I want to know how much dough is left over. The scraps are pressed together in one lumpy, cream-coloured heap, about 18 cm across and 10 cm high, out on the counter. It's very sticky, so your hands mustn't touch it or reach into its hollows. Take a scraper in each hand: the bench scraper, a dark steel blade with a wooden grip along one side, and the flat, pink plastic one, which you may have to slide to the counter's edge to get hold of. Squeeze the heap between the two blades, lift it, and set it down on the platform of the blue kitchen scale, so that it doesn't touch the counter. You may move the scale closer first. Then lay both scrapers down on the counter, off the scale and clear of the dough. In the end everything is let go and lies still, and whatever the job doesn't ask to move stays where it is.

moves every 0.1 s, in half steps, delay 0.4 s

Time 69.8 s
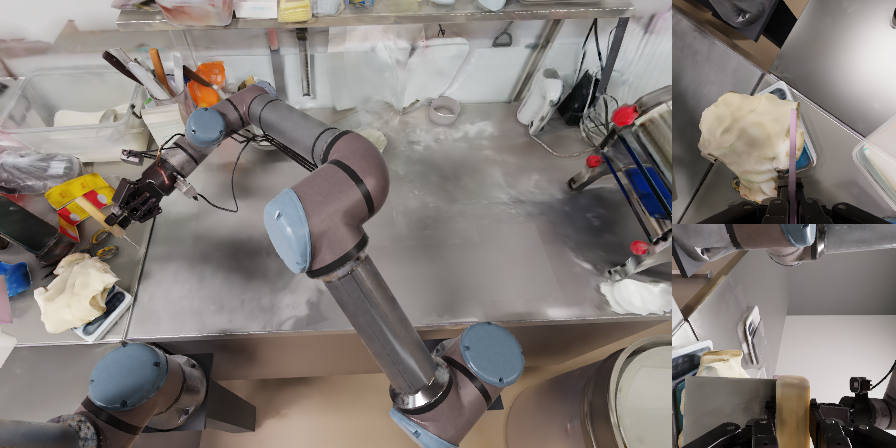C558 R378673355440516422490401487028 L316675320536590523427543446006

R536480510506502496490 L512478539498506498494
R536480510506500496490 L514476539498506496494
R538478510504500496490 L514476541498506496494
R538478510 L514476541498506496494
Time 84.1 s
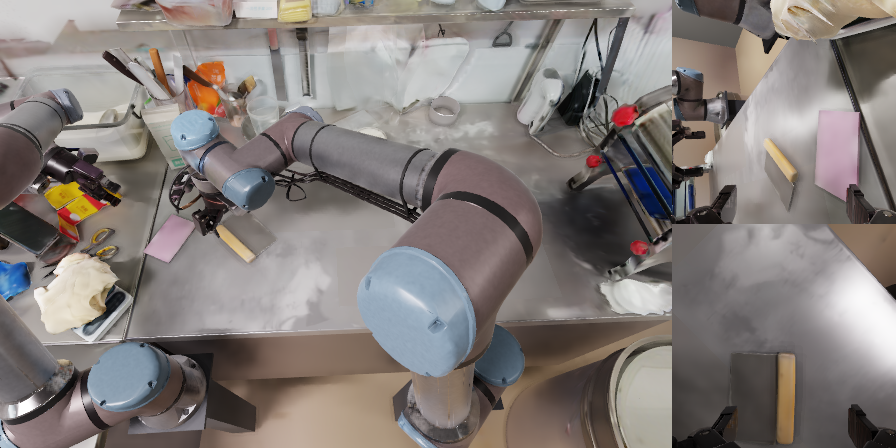C558 R438689366496600503433499426088 L364693388581550469454587518087

R500504500
hold
hold
hold
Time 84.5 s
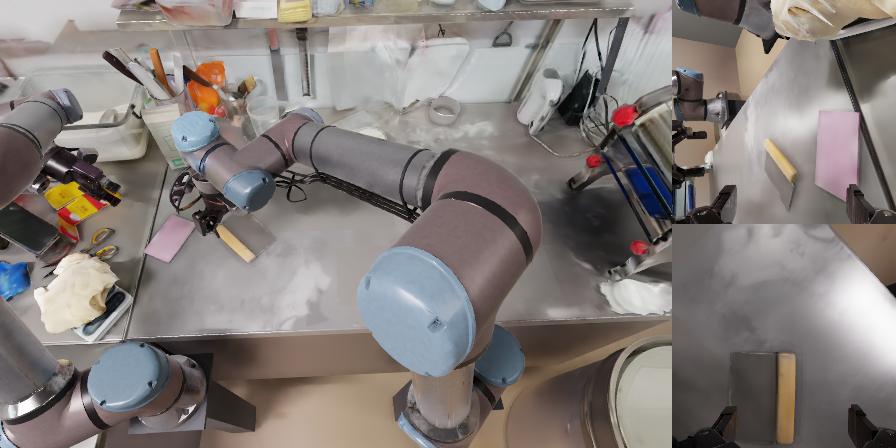C558 R438690366496600503433499426088 L364693388581550469454587518087

hold
hold
hold
hold
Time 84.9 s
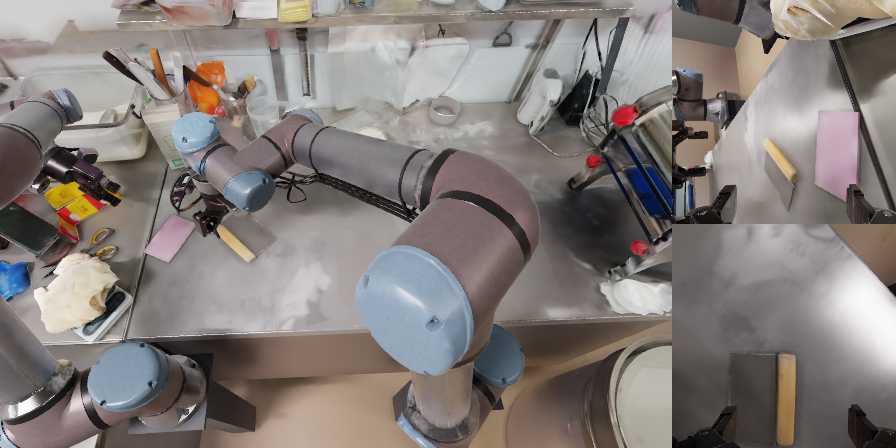C558 R438690366496600503433499426088 L364693388581550469454587518087

hold
hold
hold
hold
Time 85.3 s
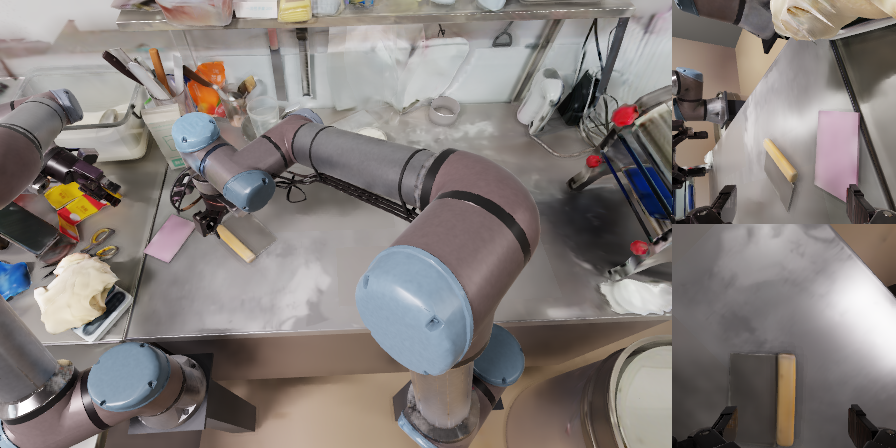C558 R438690366496600503433499426088 L364693388581550469454587518087

hold
hold
hold
hold
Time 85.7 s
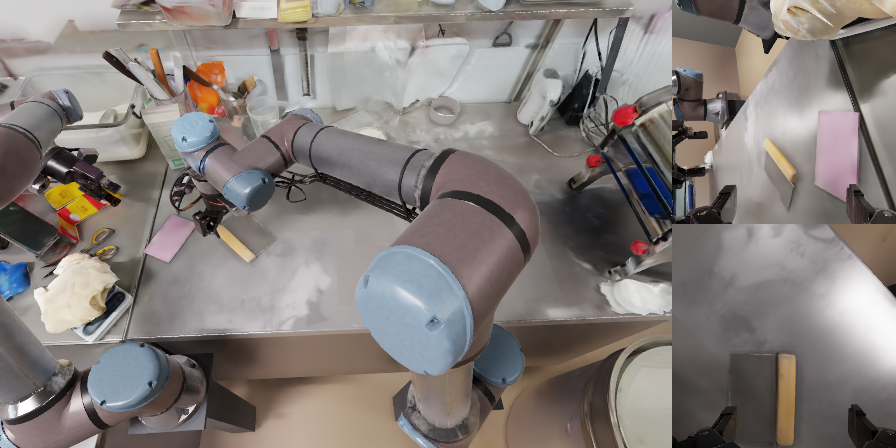C558 R438690366496600503433499426088 L364693388581550469454587518087

done
